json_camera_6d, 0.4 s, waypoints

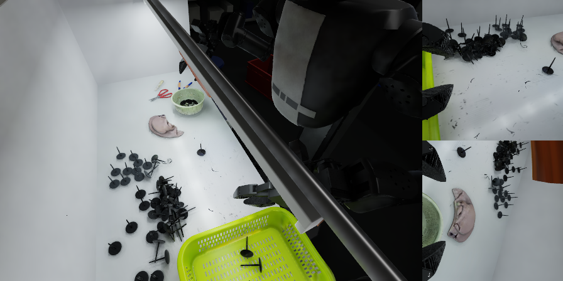R -114 -287 937, -52 85 2, -76 -47 45, 92. L 89 175 604, -68 33 65, 72 48 51, 45. Camera 700, 0 -68 -74
{"right": {"position": [-0.114, -0.287, 0.937], "rotation": [-0.392, -0.222, -0.893, -0.757, -0.473, 0.450], "gripper": 0.092}, "left": {"position": [0.089, 0.175, 0.604], "rotation": [0.150, -0.814, 0.561, 0.716, 0.481, 0.506], "gripper": 0.045}}

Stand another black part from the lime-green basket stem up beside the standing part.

{"right": {"position": [-0.114, -0.287, 0.937], "rotation": [-0.392, -0.222, -0.893, -0.757, -0.473, 0.450], "gripper": 0.092}, "left": {"position": [0.170, 0.257, 0.541], "rotation": [0.088, -0.579, 0.811, 0.864, 0.449, 0.226], "gripper": 0.045}}
